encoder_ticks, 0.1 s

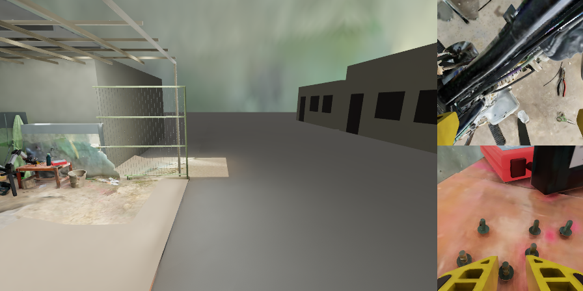R joints -48 140 91 -19 69 64, 206 -767 26, -60 -72 -33, -78 63 5, 21. L joints 14 78 97 -84 6 10, 273 359 305, 43 0 -90, 3 -100 1, 94. Camera -4521 732 1173, 48 -85 -22, -87 -49 0
1504,3642,3082,1827,2831,2780,21,2203,2933,3149,1092,2111,2167,94

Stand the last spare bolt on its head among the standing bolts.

1523,3554,3103,1681,2760,2889,22,2203,2933,3149,1092,2111,2167,94
